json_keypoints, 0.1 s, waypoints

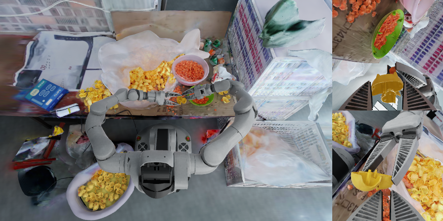R 559 -151 152, 12 77 -62, 79 31 53, 14. L 526 -119 162, 5 -96 -26, 60 -18 78, 60. Camera -143 -42 1268, 46 1 -89, 2 -100 0
{"right": {"points": [545.5, -243.5, 226.8, 545.9, -156.0, 143.0, 572.9, -145.5, 160.9]}, "left": {"points": [520.3, -3.8, 193.3, 550.5, -126.7, 193.3, 502.2, -112.3, 130.7]}}

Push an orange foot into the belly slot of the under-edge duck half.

{"right": {"points": [540.7, -239.8, 233.1, 543.2, -151.9, 150.1, 566.8, -142.8, 165.8]}, "left": {"points": [519.5, -4.9, 195.7, 545.4, -126.5, 189.7, 505.7, -114.4, 138.0]}}
